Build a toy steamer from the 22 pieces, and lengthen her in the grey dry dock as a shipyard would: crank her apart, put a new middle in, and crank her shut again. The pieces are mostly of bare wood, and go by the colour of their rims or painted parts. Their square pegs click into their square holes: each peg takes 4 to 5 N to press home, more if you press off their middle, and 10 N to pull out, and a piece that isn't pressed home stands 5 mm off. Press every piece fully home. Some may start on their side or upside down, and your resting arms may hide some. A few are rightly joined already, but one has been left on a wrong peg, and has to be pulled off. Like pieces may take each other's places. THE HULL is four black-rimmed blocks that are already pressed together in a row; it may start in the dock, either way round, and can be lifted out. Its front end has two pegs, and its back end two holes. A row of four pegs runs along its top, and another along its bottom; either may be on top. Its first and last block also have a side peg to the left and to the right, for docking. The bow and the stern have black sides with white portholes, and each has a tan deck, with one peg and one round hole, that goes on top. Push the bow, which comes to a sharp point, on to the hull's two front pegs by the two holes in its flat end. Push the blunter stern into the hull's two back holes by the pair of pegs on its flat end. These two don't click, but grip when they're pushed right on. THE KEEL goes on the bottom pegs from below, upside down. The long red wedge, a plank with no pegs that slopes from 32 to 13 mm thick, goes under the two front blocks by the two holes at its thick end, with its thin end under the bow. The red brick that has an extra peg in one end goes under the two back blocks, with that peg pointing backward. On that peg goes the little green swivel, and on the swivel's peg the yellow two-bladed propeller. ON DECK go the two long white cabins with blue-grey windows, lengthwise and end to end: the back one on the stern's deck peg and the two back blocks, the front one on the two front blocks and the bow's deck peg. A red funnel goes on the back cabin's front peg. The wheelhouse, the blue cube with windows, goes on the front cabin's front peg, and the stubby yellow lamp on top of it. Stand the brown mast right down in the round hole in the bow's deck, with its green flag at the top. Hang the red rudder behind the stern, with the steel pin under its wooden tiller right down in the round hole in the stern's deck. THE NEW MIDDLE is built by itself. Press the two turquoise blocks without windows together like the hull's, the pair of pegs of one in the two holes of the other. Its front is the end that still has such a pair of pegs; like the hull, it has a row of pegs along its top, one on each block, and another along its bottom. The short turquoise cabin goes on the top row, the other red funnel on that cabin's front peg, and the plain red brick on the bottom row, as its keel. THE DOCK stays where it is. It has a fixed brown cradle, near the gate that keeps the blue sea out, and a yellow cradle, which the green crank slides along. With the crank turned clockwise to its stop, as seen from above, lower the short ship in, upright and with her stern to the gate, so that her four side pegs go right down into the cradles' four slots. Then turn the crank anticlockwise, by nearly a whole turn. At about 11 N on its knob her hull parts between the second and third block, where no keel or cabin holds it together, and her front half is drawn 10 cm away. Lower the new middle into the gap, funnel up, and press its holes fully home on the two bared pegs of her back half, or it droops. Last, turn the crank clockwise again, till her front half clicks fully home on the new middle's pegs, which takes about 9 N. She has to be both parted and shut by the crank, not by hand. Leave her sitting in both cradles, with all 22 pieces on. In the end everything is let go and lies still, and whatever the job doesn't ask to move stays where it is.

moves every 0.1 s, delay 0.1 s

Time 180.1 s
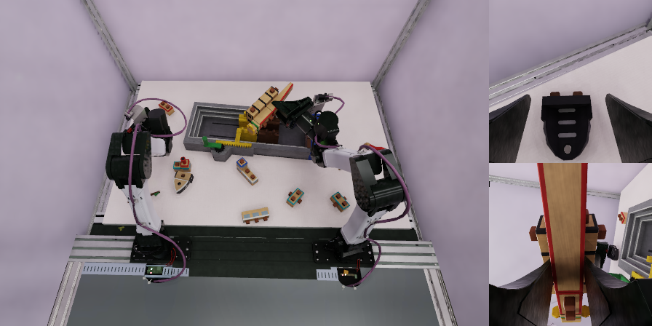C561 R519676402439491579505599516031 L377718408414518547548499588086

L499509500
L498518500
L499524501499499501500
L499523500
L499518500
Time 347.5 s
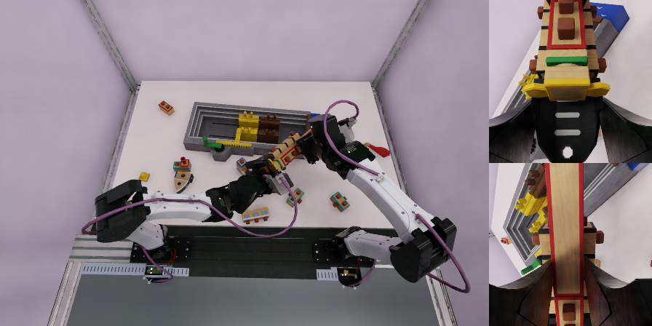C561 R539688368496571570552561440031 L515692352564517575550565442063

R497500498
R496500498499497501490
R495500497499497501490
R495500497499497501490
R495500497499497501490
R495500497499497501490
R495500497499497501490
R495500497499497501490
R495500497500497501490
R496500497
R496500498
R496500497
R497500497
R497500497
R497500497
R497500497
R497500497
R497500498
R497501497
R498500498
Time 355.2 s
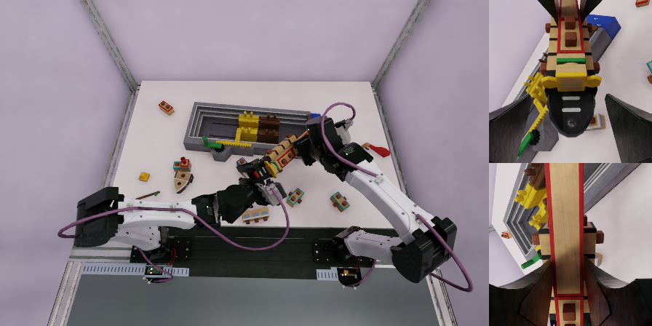C561 R536688366493572569552562441031 L511685342568512572550563441085

R503499501 L484521501498495505500
R503499501 L484520501498495505500
R502499501 L484520501498495505500
R502499501 L484520502498495505500
R502499501 L484519502498495505500
R502499501 L484519501498495505500
R502499501 L484519501498495505500
R502499501 L484520502498495505500
R502499501 L484520502498495505500
R502499501 L484520501498495505500
L484520501498495505500
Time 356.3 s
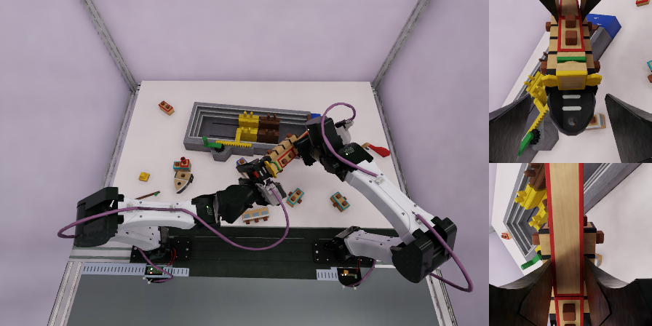C561 R537688366494572569552562441031 L511685342568512572550564441085

L500500500500500500500
hold
hold
L498502501
L496504501
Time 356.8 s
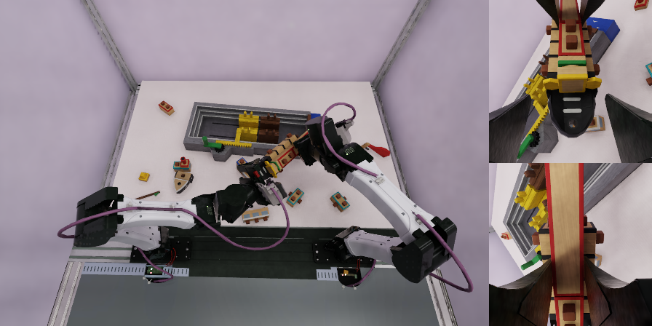C561 R537688366494572569552562441031 L512684342569512571550563441085

L496505501
L496505501
L497504501
L499502500500500501500
L500501500
hold
L499502501
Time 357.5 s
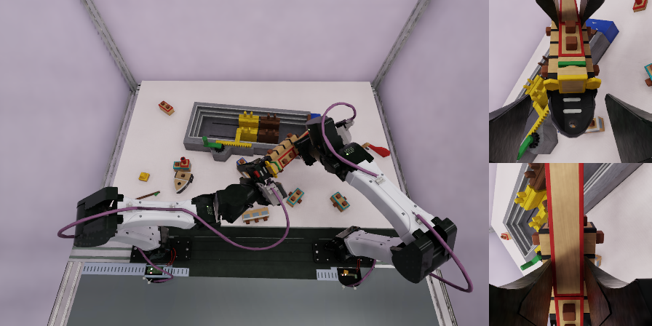C561 R537688367494572569552562441031 L513683342570511570550563440085

L498504501
L497505501
L497505501
L497505501
L497505501
L497505501
L497505501
L497505501
L497505501
L497505500
L497505500
L497505501
L493510501499498502500
L490514502499496503500
L488517502499495504500
L486519502499495505500
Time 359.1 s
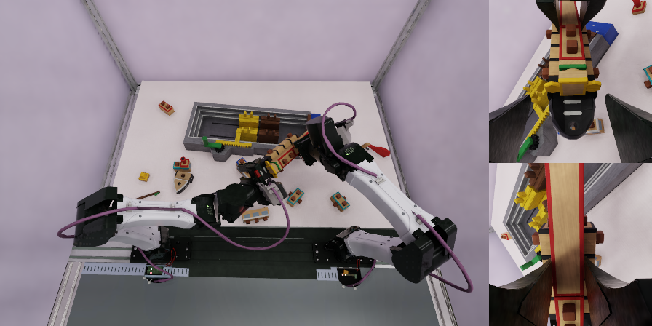C561 R537688367494572569552562441031 L513682342570511571550563440085

L485521502498495506500
L484523503498495506500
L483523502498494506500
L482524502498494506500
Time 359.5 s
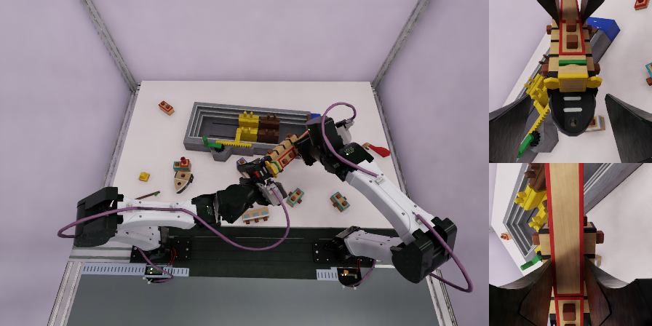C561 R537688367494572569552562441031 L511684342569512572550563441085

L483522502498494505500
L485519502498495505500
L487517502498496504500
L488516501498496503500
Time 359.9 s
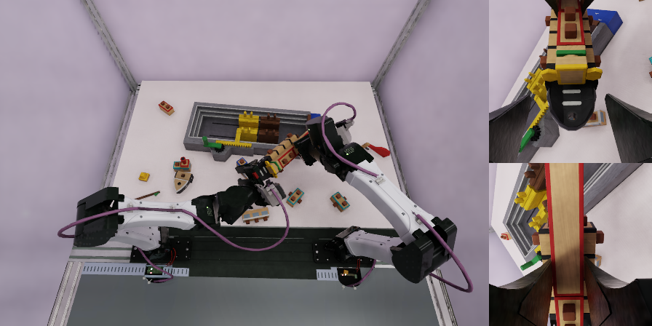C561 R537688367494572569552562441031 L510686342567514573550565442085

L489515501498497503500
L489515501498497503500
L489515501498497503500
L489515501498497503500
L489515501498497503500
L490512501498497503500
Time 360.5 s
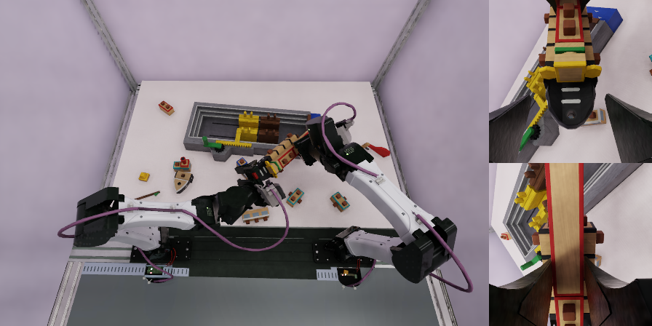C561 R537688367494572569552562441031 L509688342566515573549565442085

L493506501499497501500
L496501501
L497500501
L498500501
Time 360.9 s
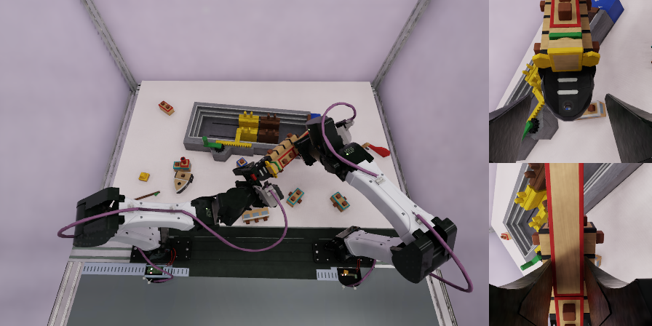C561 R537688367494572569552562441031 L508690343564517575549565442085

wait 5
L499498500
L500498500
L500498500
hold
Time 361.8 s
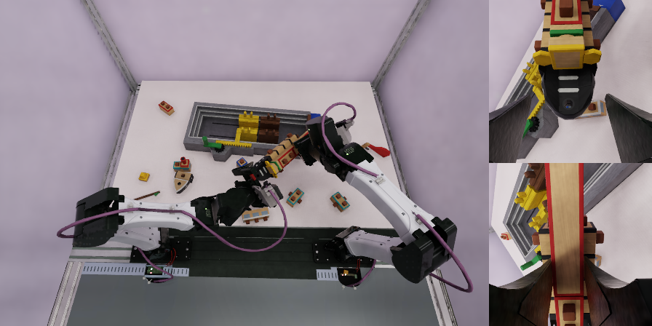C561 R537688367494572569552562441031 L507690343564517575550565443085

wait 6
R511500505500504500490
R523500510500508500490
R536500515500513500490
R542500516500515500490
R528500510500510500490
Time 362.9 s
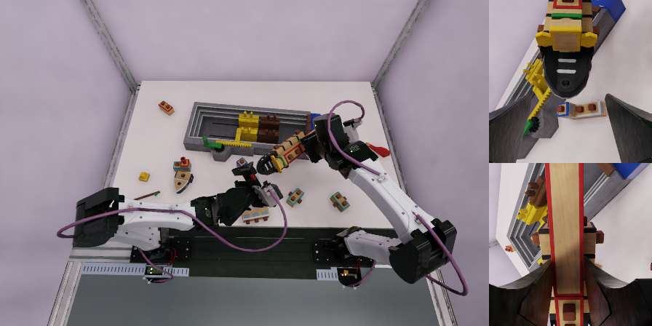C561 R547688370503572570544562435031 L507690343564517575550565443085

R523500507500508500490
R520500506500507500490
R518500505500506500490
R516500504500506500490
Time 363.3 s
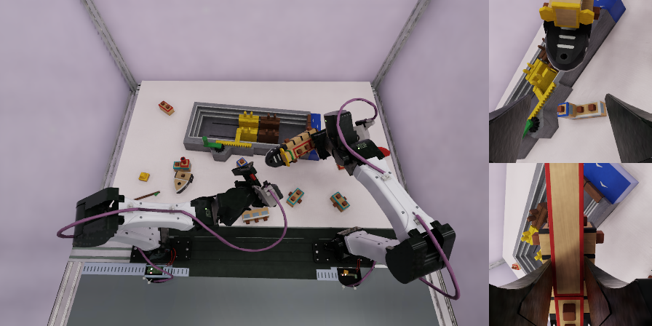C561 R555688373510572569538562431031 L507690343564517575550565443085

R507500502
hold
hold
hold
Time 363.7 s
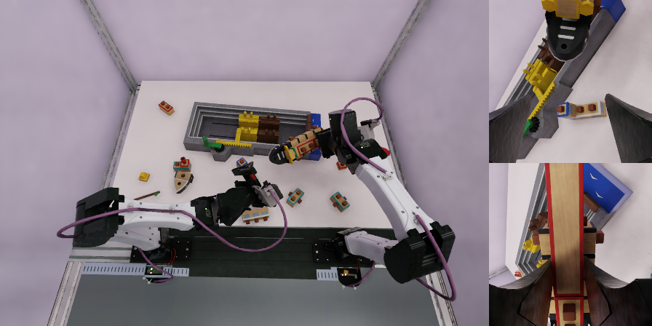C561 R557688373511571569537562430031 L507690343564517575550565443085

L490501502496497499500
L479501504492494499500
L464504506487489498500
L454509508483486499500
L463514508486488501500
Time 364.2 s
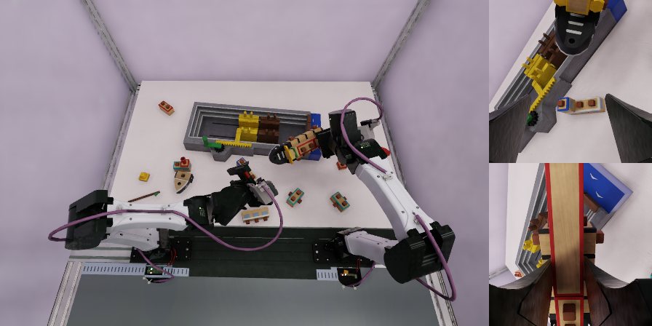C561 R557688373511571569537562430031 L501687343561519577558557441085

L462521508484487503500
L461526507482487503500
L466523507485489503500
L462520506484488501500
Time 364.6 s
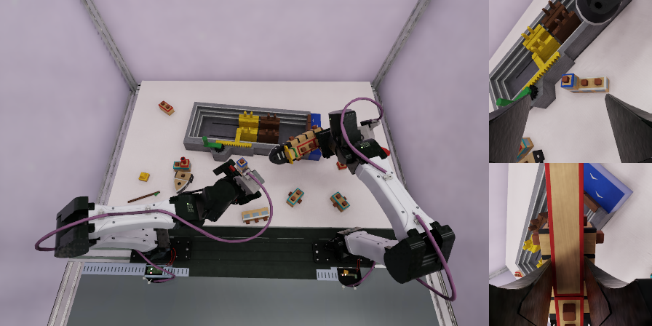C561 R557688373511571569537562430031 L489691347550529581566548442085

L462523504483489500500
L468523503484491501500
L465525503483490501500
L464530500481491501500
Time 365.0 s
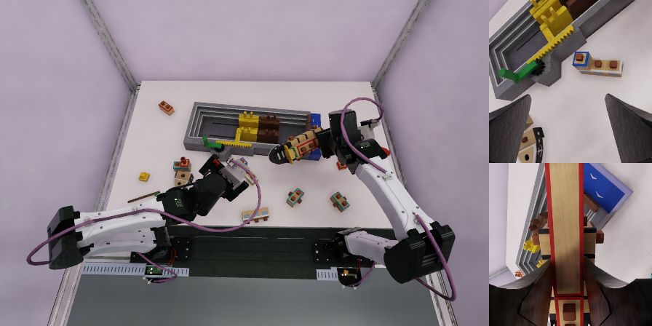C561 R557688373511571569536562430031 L479694349542536583574538445085

L468528500483492501500
L465529500482491500500
L464531498480491500500
L468529498482493501500
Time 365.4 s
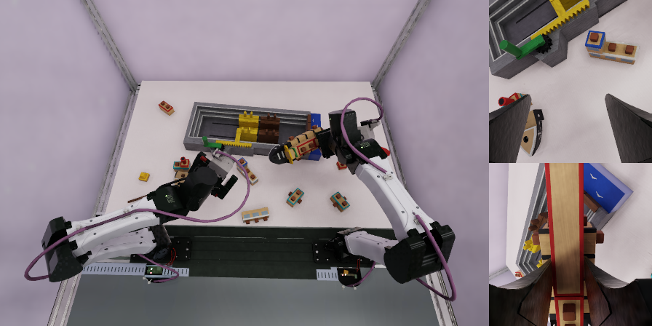C561 R557688373511571569536562430031 L468699352534546582582529450085

L466530497481492501500
L466531495480493500500
L471528495482495500500
L468530495481493499500
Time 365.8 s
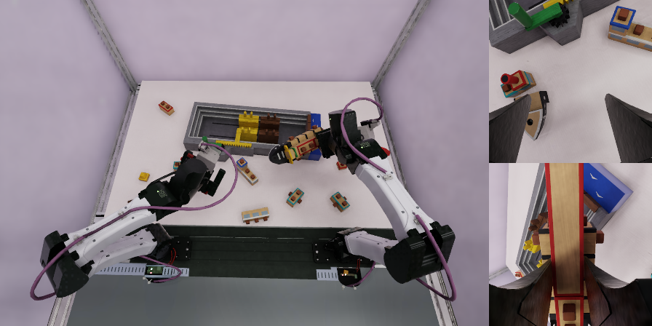C561 R557688373512571569536562430031 L456704355524556579589521459085

L469531494480494498500
L476528493482496499500
L473530494481495498500
L475533493481496498500
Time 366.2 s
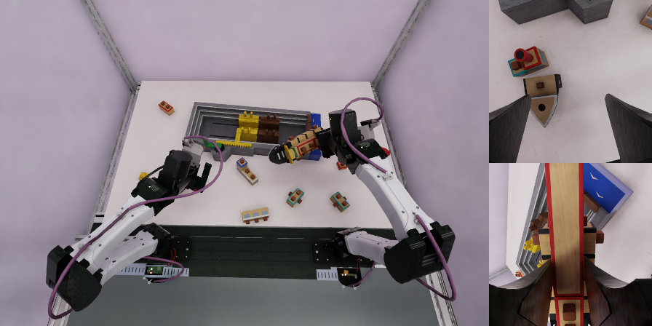C561 R557688373512571569536562430031 L446710356517564574593513466085

L481529493483498498500
L480529493484498499500
L486526493486500499500
L486525493487500498500
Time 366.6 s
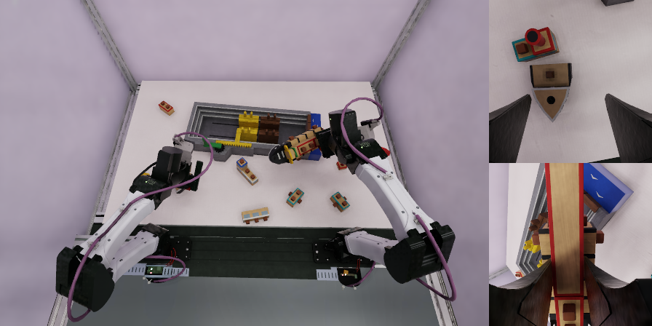C561 R557688373512571569536562430031 L439716356514573567596507473085

L485523494488499499500
L489520494489501499500
L493517495491502499500
L494515495492502499500
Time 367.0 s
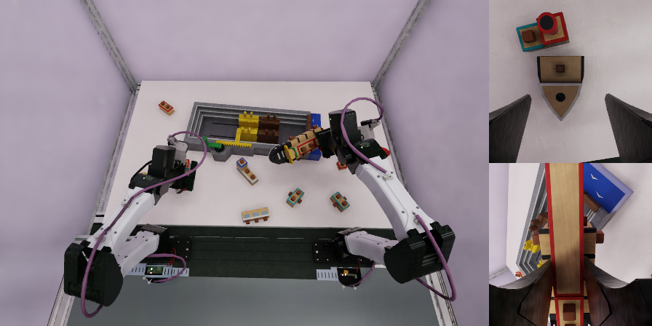C561 R557688373512571569536562430031 L434721356511578562597504478085

L495514495493502498500
L497511496494502499500
L497511497494502499500
L497511497494502499500
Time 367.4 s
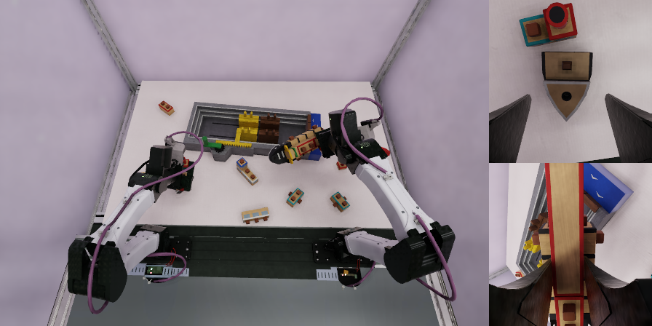C561 R557688373512571569536562430031 L432724356510580560598503479085

L496511498494502498500
L497509498495502498500
L500507497496503499500
L502506497497504499500
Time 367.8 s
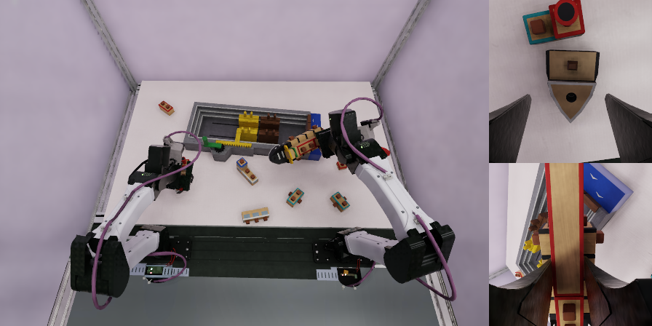C561 R557688373512571569536562430031 L430725356510581558598502481085

L502506497497504499500
L502506496497504499500
L502506496496503499500
L502505496496503499500
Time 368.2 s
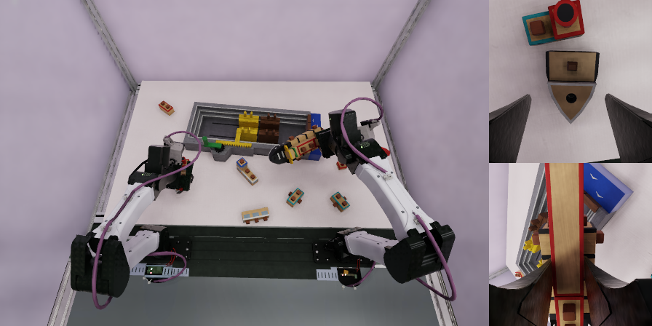C561 R557688373512571569536562430031 L430725356510581558598502480085

L502505496496503499500
L502505496496503499500
L502505496496503499500
L502505496496503499500
L501504497497502499500
L500502497
L500501498
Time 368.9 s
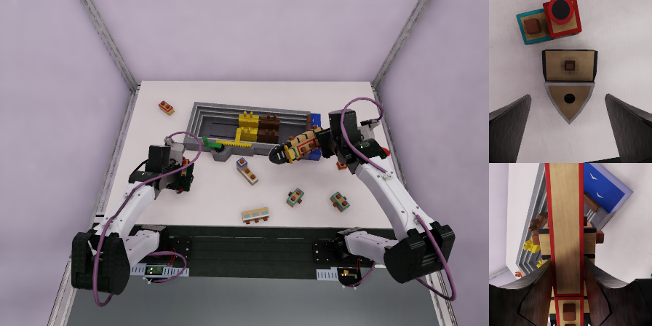C561 R557688373512571569536562430031 L431726356512582556598500478085

L500501498
L500501498
L500501498
L499501498
L499501498
L500501498
L500501498
L499500498
L499501498
L501507503
L503514509
L504519513499501500500
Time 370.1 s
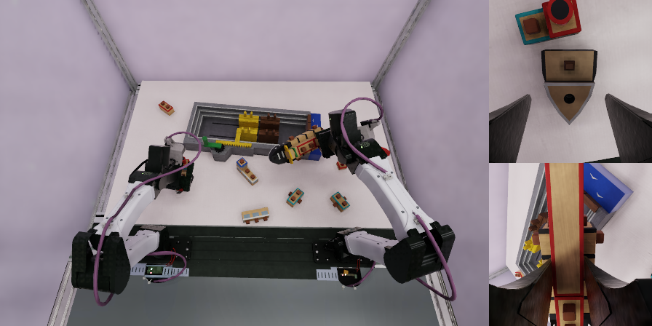C561 R557688373512571569536562430031 L431728356512583555598500478085

L505519515
L505513515
L505507514504501500500
L505505512504501500500
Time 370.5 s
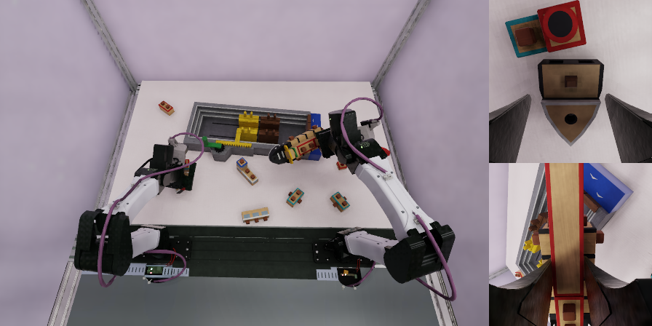C561 R557688373512571569536562430031 L431734359512584553598500478085

L504506510503500500500
L503507509
L503507508
L503507507
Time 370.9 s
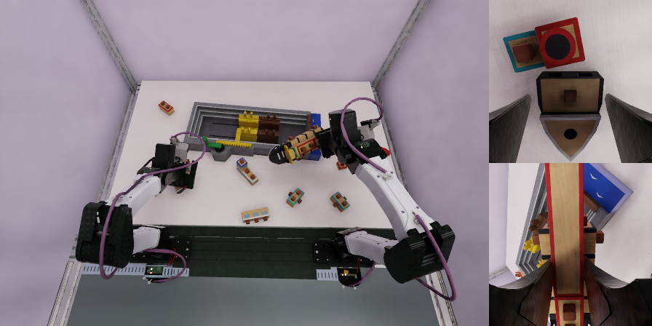C561 R557688373512571569536562430031 L432735362513583554597500477085

L503506506
L502504504
L502503502
L501502501
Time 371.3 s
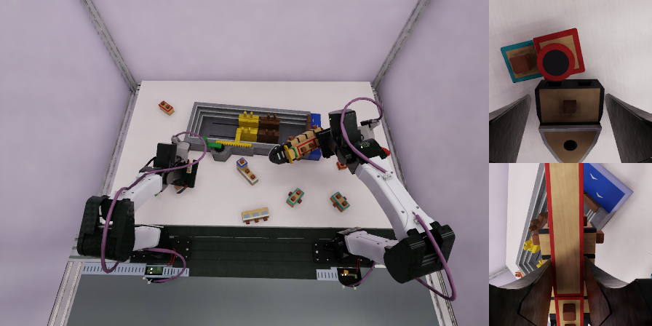C561 R557688373512571569536562430031 L433736363513582555597500477085

L501502500
L501502499
L501503499
L501503499
L501503499
L501503498
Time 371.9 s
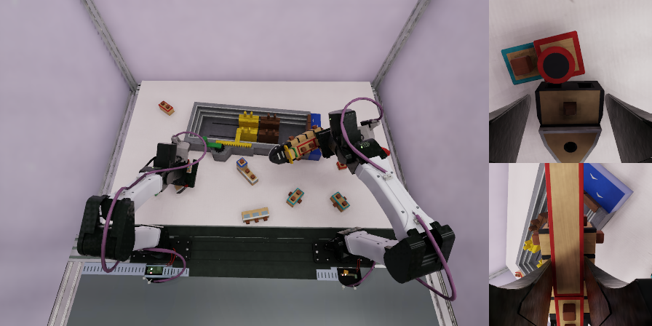C561 R557688373512571569536562430031 L433736364513582556597500477085

L501503498
L501503498
L500503498
L500503497
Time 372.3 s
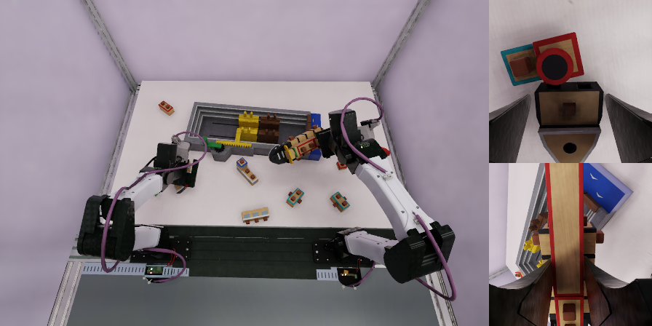C561 R557688373512571569536562430031 L433736364513582556597500477085

L500503497
L500503497
L500503498
L500503497
L500503497
L500503497
L499503497
L499503497
L499503497
L499503497
L499503497
L499503497
L499502497
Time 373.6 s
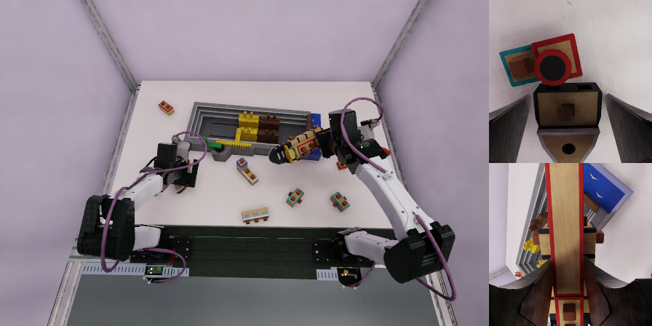C561 R557688373512571569536562430031 L433736364514582556597500477085

L499502497
L499502497
L499502497
L498502497
L498502497
L499502497
L499502497
L499502497
L498502497
L498502497
L499502497
L499502497
L499502497
L498502497
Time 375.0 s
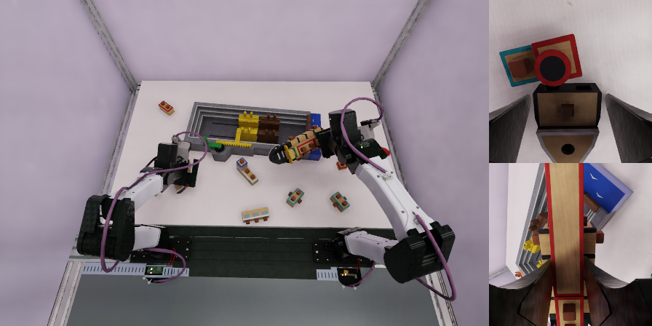C561 R557688373512571569536562430031 L433736364513582556597500478085

L499502497
L499502497
L499502497
L498502497
L498502497
L499502497
L499502497
L499502497
L498502497
L498502497
L499502497
L499502497
L498502497
L498502497
L499502497
L499502497
L499502497
L498502497
L498502497
L499502497
L499502497
L499502497
L498502497
L498502497
L499502497
L499502497499501501460
L498502497499501501460
L498502497499501501460
L498503496499500501460
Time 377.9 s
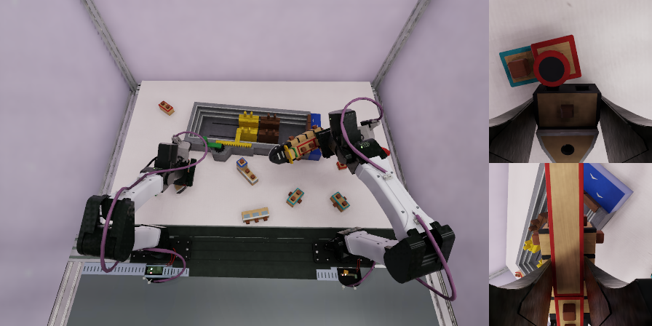C561 R557688373512571569536562430031 L434736364513581557597500478063

L498503497499500501460
L498503497499500501460
L498503497
L498503496
L498503496
L498503496
L498503497
L498503496
L498503496
L498503497
L498503497
L498503497
L498503497
L498503497
L498503497
L499497498
L499491498
L500479499
L500467500500500500490
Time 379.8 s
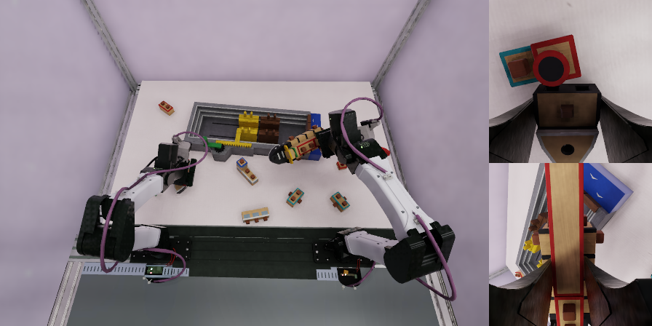C561 R557688373512571569536562430031 L433736364512582556597500478063

L500461502
L502456509504500499490
L502462513506500498490
L502470513506500498490
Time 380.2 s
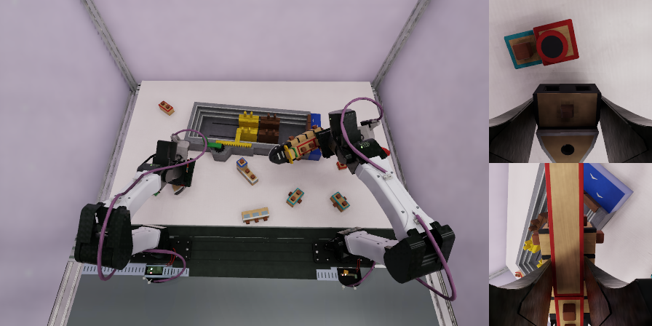C561 R557688373512571569536562430031 L433730361511585552598500478063

R496498500502495498490 L502477512506501498490
R491496500504490497490 L503478513507501498490
R485493500507483494490 L503477516508501498490
R479490501510478493490 L503476517509501498490
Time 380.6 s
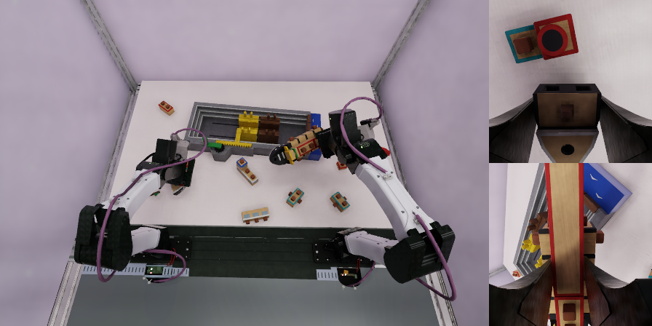C561 R557688373511571570541561432031 L433731360511586550598500478063

R475488500513475492490 L503476518509500498490
R473489498514473492490 L503476518509500498490
R473491497515473491490 L503476518509500498490
R474490498516473491490 L503476518509501498490
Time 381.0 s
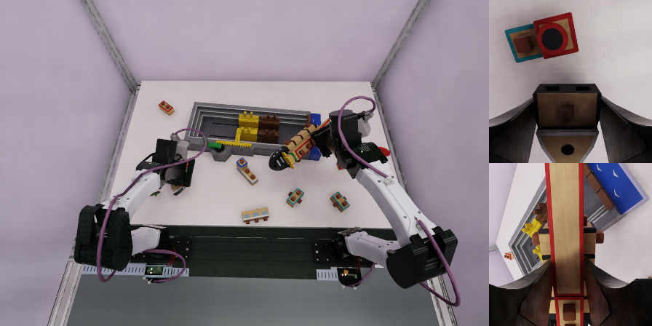C561 R551684373500563578559563449031 L433731360511586550598500478063

R473489499517473491490 L504476518509501498490
R473488499518473491490 L504476518509501498490
R473487499519473491490 L504476519509500498490
R473486498520474491490 L504475519510501498490
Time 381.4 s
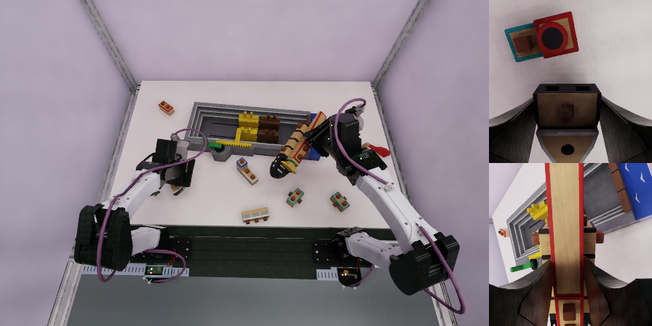C561 R545682373488554584574561471031 L433731359511586550598500478063

R474485497521474491490 L504475519510501498490
R474485497522474491490 L504475519510501498490
R474484497523474491490 L504476519509501497490
R474484497524475491490 L504475519509501497490
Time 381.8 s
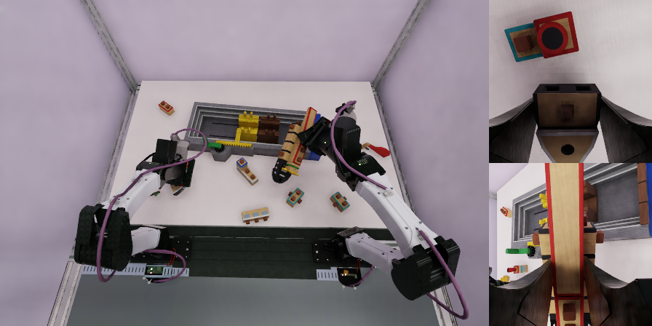C561 R539680373474543587583556496031 L433731359511586550598501478063

R474484496525475491490 L504476519509501498490
R474483495526476491490 L504476519509501498490
R474483495527476491490 L504475519510501497490
R474482495528477491490 L504475519510501497490
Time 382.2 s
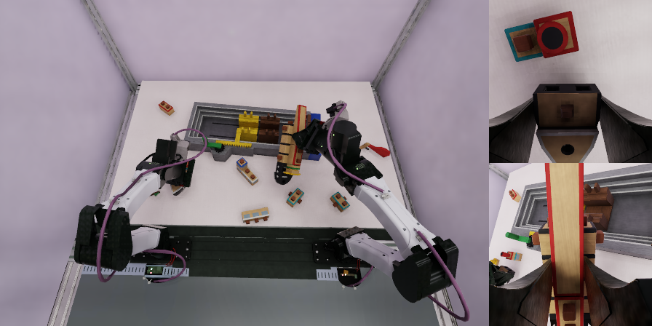C561 R534678372461532586586547522031 L433731359511586550598501478063

R474481494528477491490 L504476519510501497490
R475482494529478491490 L504476519509501498490
R475483493529478491490 L504476519509501498490
R475485494530479490490 L504476519509501497490
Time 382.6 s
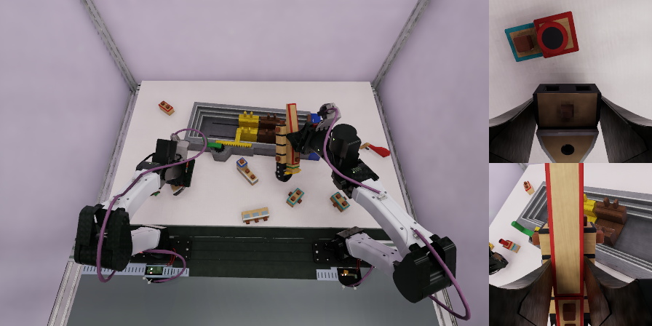C561 R528675372448519583583533545031 L433731359511586550598501478063

R475488493530480490490 L504476519509501497490
R475489494530481489490 L504476519509501498490
R476491493530482489490 L504476519509501498490
R476491493531482489490 L504476519509501498490
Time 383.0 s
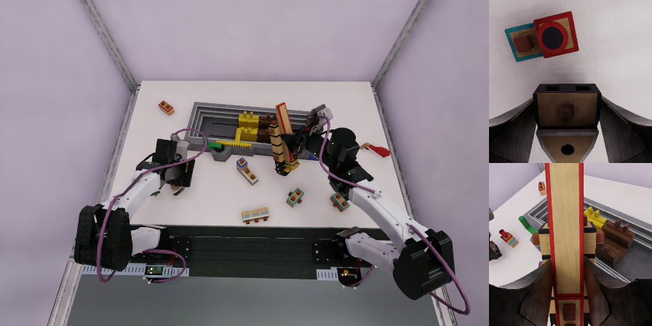C561 R522674371436508577577513562031 L433731359511586550598501478063

R476491492532483490490 L504476519509501497490
R477492491532483490490 L504476519509501497490
R477492490533484490490 L503478517509501498490
R477491489534485490490 L503482514508501498490
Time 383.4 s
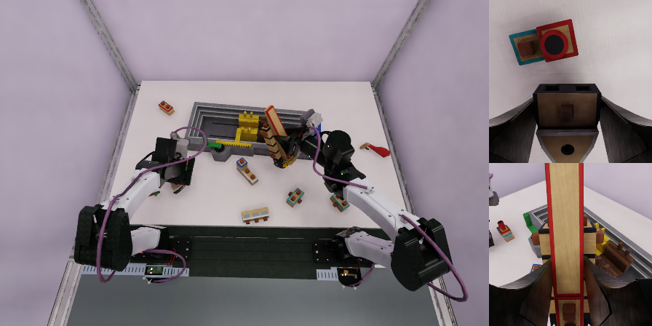C561 R516674370427499568568492573031 L433729361511585551598501478063

R478491489534486490490 L503483513507501498490
R478493488534486489490 L503483513507501498490
R479494487535487489490 L503484513507501498490
R480495487535488490490 L503484513507501498490
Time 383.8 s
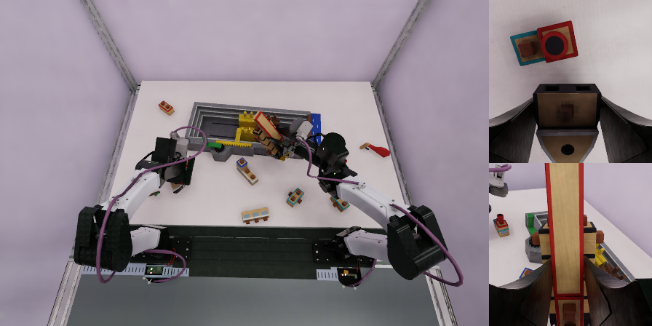C561 R510674368418492557556467576031 L433729361511585552598501478063

R480497485535488490490 L503484513507501498490
R480497485535489490490 L503484513507500498490
R481497483536489490490 L503484513507501498490
R481497482536489491490 L502484512506501498490
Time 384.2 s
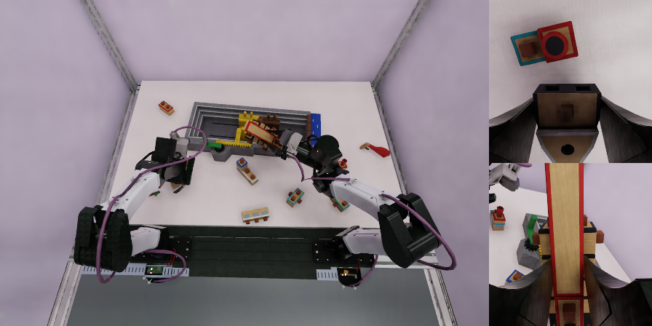C561 R504675366412488545544445571031 L433728361511585552598501478063

R483498482535490491490 L502486512506501498490
R486499483532491493490 L503487511506501498490
R489499483529492494490 L503488510505501498490
R493498486523494496490 L503488510505501498490
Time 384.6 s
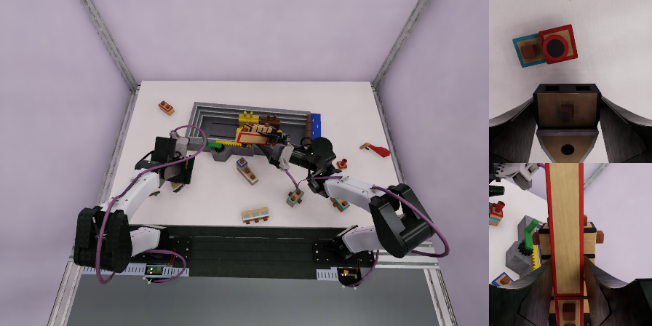C561 R499677363407486534533426559031 L433728362511584553598501478063

R494498486521495496490 L503488510505501498490
R494499485520495497490 L503488510505501498490
R493501485520494496490 L503488510505501498490
R492503485520494496490 L503488510505501499490
